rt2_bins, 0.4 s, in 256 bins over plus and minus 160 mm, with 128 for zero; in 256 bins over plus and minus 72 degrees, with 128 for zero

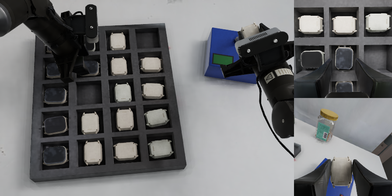R 388 -242 169, 94 10 -32, 21 -91 35, 37. L 383 110 60, 3 -32 -95, -100 -8 0, 42. Camera -10 0 724, 41 -5 -91, -1 -100 5

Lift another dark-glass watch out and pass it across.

0 128 128 128 128 128 128 187 128 127 123 128 128 128 150
